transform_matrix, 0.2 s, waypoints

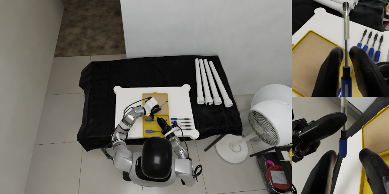R 277 -27 169, 81 58 -1, 33 -47 -82, 28. L 338 -14 198, 47 -74 -48, -82 -56 6, 7. Camera -119 39 1155, 48 3 -88, 10 -100 2
right matrix: 0.478 0.328 0.815 0.277 -0.667 -0.469 0.580 -0.027 0.572 -0.820 -0.005 0.169; gripper: 0.028
left matrix: 0.315 -0.823 0.472 0.338 -0.368 -0.565 -0.738 -0.014 0.875 0.059 -0.481 0.198; gripper: 0.007

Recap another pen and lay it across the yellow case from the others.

right matrix: 0.490 0.321 0.811 0.277 -0.667 -0.461 0.585 -0.018 0.561 -0.827 -0.011 0.164; gripper: 0.029
left matrix: 0.310 -0.829 0.465 0.335 -0.369 -0.555 -0.745 -0.016 0.876 0.059 -0.478 0.199; gripper: 0.000
